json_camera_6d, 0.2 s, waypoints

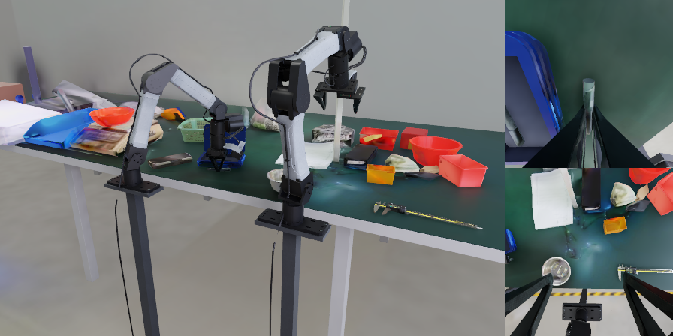R 279 -194 1235, 19 69 70, 89 17 -42, 98. L -134 1 1532, 0 94 35, -14 35 -93, 11. Camera 559, -1 -93 -36
{"right": {"position": [0.279, -0.194, 1.235], "rotation": [0.407, -0.702, 0.584, 0.893, 0.172, -0.416], "gripper": 0.098}, "left": {"position": [-0.134, 0.001, 1.532], "rotation": [0.991, 0.052, -0.127, -0.137, 0.346, -0.928], "gripper": 0.011}}

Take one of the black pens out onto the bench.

{"right": {"position": [0.279, -0.194, 1.235], "rotation": [0.407, -0.703, 0.583, 0.893, 0.172, -0.415], "gripper": 0.098}, "left": {"position": [-0.133, 0.000, 1.532], "rotation": [0.990, 0.061, -0.129, -0.142, 0.345, -0.928], "gripper": 0.028}}
